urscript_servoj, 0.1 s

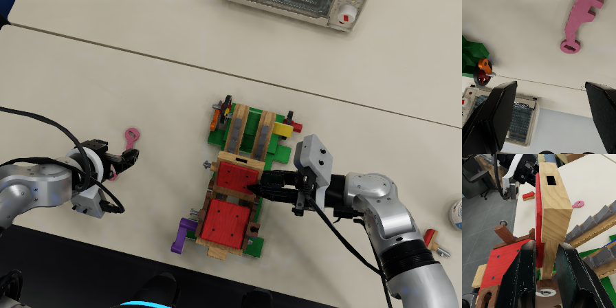R joints -85 -70 84 8 96 9 64, 278 -47 159, -7 97 -23, 91 -3 -42, 14. L joints -40 91 -26 -18 51 -44 -33, 297 191 88, 58 -19 -80, 7 98 -19, 58. Camera 143 -40 808, 25 6 -97, 23 -97 0
servoj([-1.4753, -1.2246, 1.4653, 0.1454, 1.6815, 0.1608, 1.1104]) # right
rq_move(212) # right
servoj([-0.6987, 1.5935, -0.4465, -0.3185, 0.8936, -0.7675, -0.5712]) # left
rq_move(74) # left

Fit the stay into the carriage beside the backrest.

rq_move(255) # right
servoj([-0.7224, 1.5819, -0.4714, -0.3278, 0.9798, -0.8472, -0.5642]) # left
